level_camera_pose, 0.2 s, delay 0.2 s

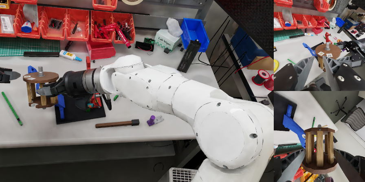R -169 618 449, -82 55 17, -47 -46 -75, 70. L -257 573 438, 47 68 56, 88 -30 -37, 23. Camera 858, 15 79 60, 98 -18 0
R458654362418555517453454425070 L436643359547568556588470463023

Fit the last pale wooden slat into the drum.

R458654362418555517454454425029 L425651357544572554589476460024
